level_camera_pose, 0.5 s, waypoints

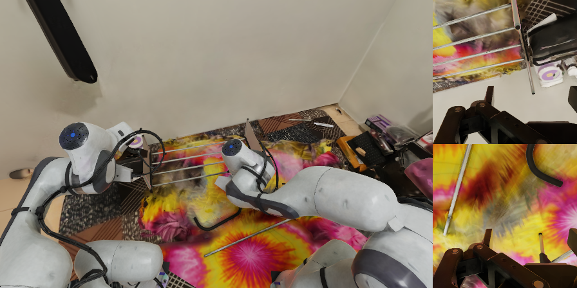R 148 857 456, 29 95 9, -72 15 67, 88. L -322 674 494, 3 88 48, -100 -1 7, 88. Camera 1064, 0 77 63, 100 0 0
R537714364529595509428515567088 L419668374503588548400499507088

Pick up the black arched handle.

R506749340558575531453500588088
